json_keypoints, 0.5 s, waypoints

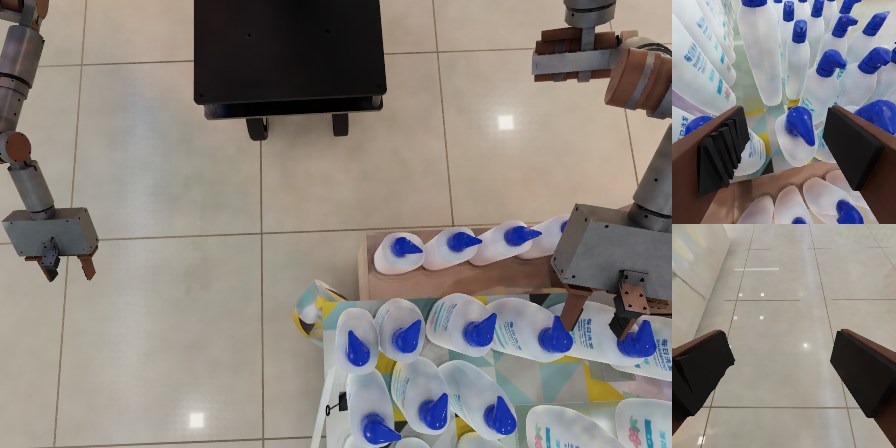R 659 -473 -94, 72 -1 -69, -1 -100 0, 72. L 801 404 280, 75 -18 -64, -22 -97 1, 55. Base. Camera 770 81 861, -19 1 -98, 6 100 0
{"right": {"points": [572.3, -471.7, -10.9, 659.7, -426.8, -93.6, 658.4, -518.7, -93.9]}, "left": {"points": [711.4, 425.1, 356.9, 793.0, 367.6, 280.5, 809.6, 440.3, 280.0]}, "base": [0.0, 0.0, 0.000]}

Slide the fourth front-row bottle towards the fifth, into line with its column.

{"right": {"points": [572.4, -471.7, -10.8, 659.7, -426.6, -93.6, 658.3, -518.6, -94.0]}, "left": {"points": [707.5, 412.8, 354.9, 788.8, 354.9, 278.4, 805.8, 428.6, 277.9]}, "base": [-0.1, 0.0, 0.000]}
